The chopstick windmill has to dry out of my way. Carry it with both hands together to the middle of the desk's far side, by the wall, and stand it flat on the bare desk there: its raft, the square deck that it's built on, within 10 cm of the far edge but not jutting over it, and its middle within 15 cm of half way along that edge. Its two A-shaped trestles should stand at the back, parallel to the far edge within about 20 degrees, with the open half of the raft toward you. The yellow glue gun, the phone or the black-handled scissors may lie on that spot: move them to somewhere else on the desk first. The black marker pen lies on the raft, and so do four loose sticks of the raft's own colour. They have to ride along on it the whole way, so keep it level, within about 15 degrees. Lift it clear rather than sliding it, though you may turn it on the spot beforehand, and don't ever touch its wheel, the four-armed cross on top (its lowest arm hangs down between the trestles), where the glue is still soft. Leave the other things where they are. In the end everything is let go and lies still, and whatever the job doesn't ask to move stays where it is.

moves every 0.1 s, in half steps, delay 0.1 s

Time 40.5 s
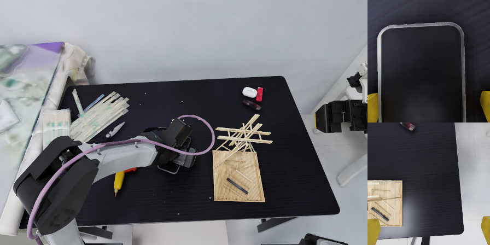C557 R588607316499589546600502498093 L489676334517589542593500462094

R477552494533462502485 L503444495505506497488
R475552502539458501490 L504446491511510497488
R471554507541454502484 L508456477517518496481
R470552513543450500489 L509470465521524497487
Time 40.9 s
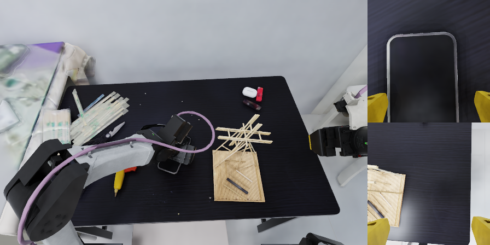C557 R585620311490585552599504512074 L490670334519588544592500461080

R468552515545450501484 L513478458526530496483
R468554513545448501490 L521474466531532493489
R467554510547448501486 L528468472535532492485
R465552510547448501491 L535466474537532491490
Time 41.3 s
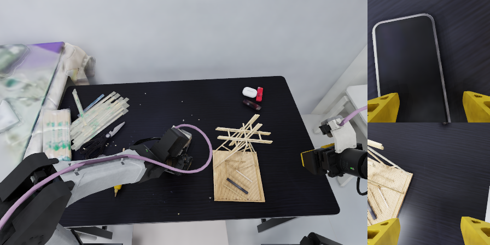C557 R582633309476577560595504532055 L490670326526584548586502449058

R463554509547448501489 L542466473538532489488
R461552507548446499494 L546466472538532489493
R471524509539460499500 L536466486532522489500
R471526507539460499500 L542464488532522489494
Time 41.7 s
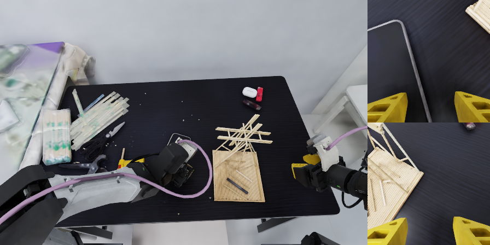C557 R577647308462567564586501551043 L495669319537576554577508436045

R471534507541458500500 L547464483532522489494
R475534502533466502500 L539470483527518490500
R473536500530468503494 L542470480525520490500
R475526502533468502494 L541472483525516492500
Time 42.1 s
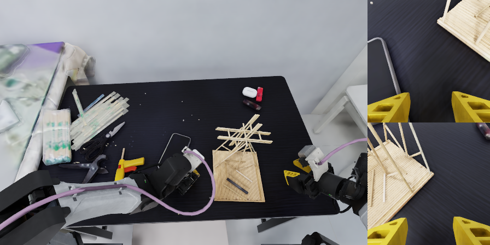C557 R574655307451559564577495564041 L501668315546568557570513429039

R475528500531470501500 L544474480525516492500
R478522499526476502500 L537480482520514493500
R482512500524478502500 L530488489516510496500
R485508501522482503500 L523496491513508499500
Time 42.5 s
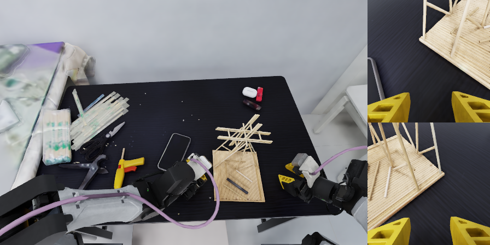C557 R572661307444553563569489572037 L507665311553561559564516425039

R486508499519484505500 L523498489513508499500
R484508496517486504500 L521498489511508499500
R484506496515488506500 L519496490511506499500
R484506496513488505500 L517498490508506500500
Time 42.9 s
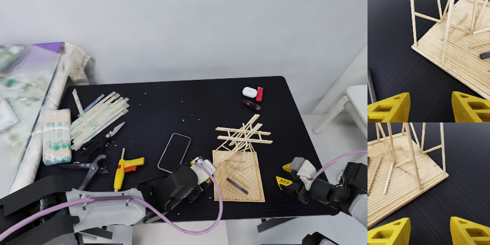C557 R571665307440550562564484575037 L510664310556557560562519424039

R485506494511488507500 L515500489508506500500
R485506494511490507500 L515502491508506500500
R487500495508492508500 L510502494506504501500
R489496495506494508500 L505502497
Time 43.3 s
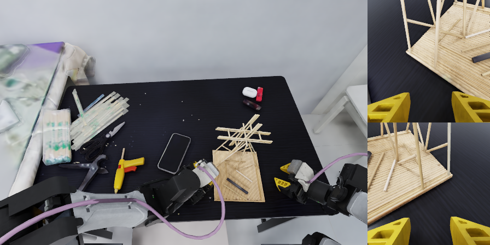C557 R570667307438548561561481577037 L512664308558556560560521423039

R491492496506496508500
R491490496504496507500
R491490496504498509500
R489490493502498509500
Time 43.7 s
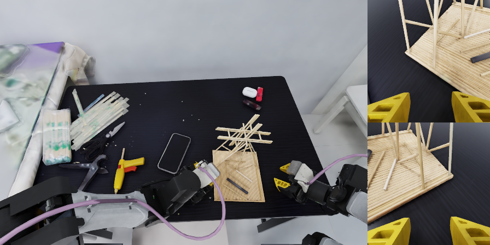C557 R570667307437547561560479577037 L512664308558555560559521422039

R491492494502498509500
R491496494501498506500
R495498495
R495500497
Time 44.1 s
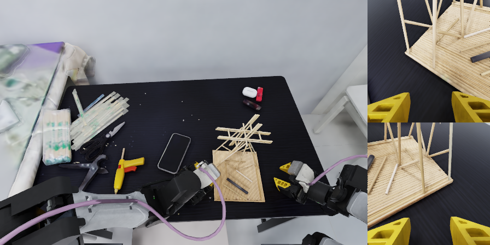C557 R569666307435544562560479577037 L513664308558555560559522422039

hold
hold
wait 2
R486508507 L511504507
R471514516500504500500 L521506514
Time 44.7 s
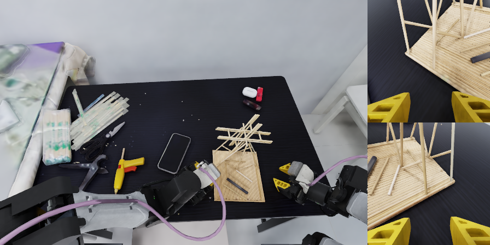C557 R569666306434544562560480578037 L513664308558555560559522422039

R458518529 L539508526500502498493
R464514545501508496500 L555498536501502496493
R482506557504514493500 L555490536503502495500
R495502563506516491500 L548490532502504492500
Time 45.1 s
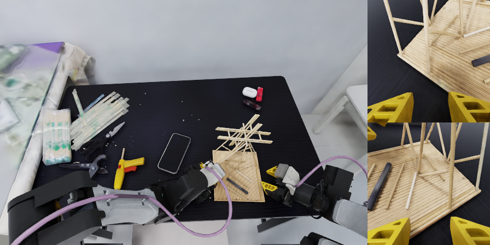C557 R559670306430544557557485581037 L517668310557557559558524422033

R501500556508516492500 L536494530501502494500
R502498552508516492500 L530496528
R504498544508514494500 L528494528
R507496537508512494500 L521488522
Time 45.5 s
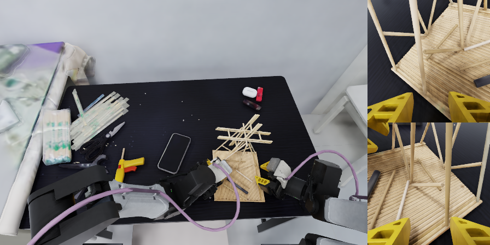C557 R556671311432544558558485580037 L522670313558556559557524422033

R508498533508512494500 L518488521
R504498532506510493500 L516490520
R499502531506508493500 L519492521
R499502531506508493500 L519494521
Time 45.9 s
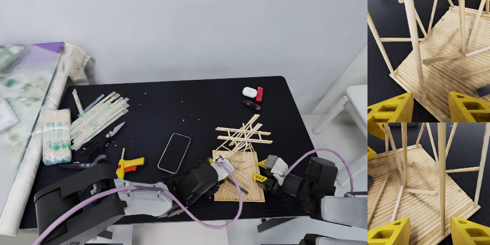C557 R554671313433544559559484579037 L524670314558556559557524422033

R503500530508508494500 L518492521
R509496529508510494500 L512490517
R512494526508510494500 L511486515
R511494523508508494500 L509486515
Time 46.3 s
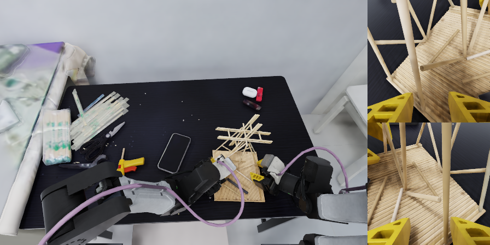C557 R553672314433545559559485579037 L525671315558556559557524422033

R511494521508508494500 L509486515
R509494521508506494500 L509486515
R508496516505506495500 L507488512
R507496512505504497500 L505494505
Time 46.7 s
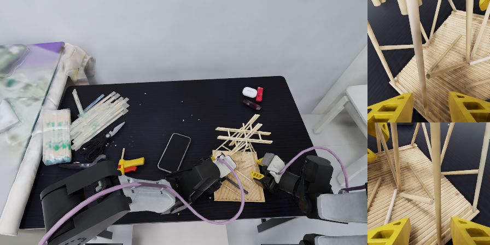C557 R554672315435545561561483577037 L526670317558555560558523422033

R504496509
R502496507
R501498504
hold
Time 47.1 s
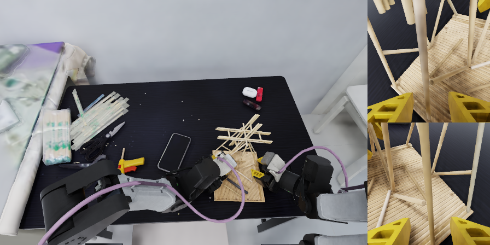C557 R555672317436545563562481576037 L526669317559555559558523422033

hold
hold
hold
R498496501500500500490 L500500500500500500493
R498494501500500500490 L500500500500500500493
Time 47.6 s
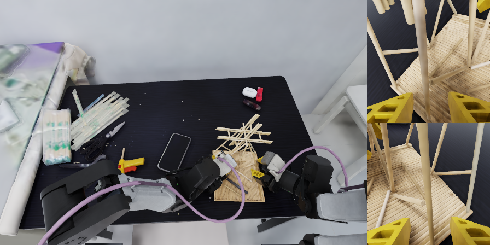C557 R555672317437545563562481576035 L526669317559555559558523422032

R496496501500500500485 L502502500500500500487
R498496501500500500490 L502502500500500500490
R498498501500500500488 L502500500500500500487
R500498502500500500492 L502500500500500500492
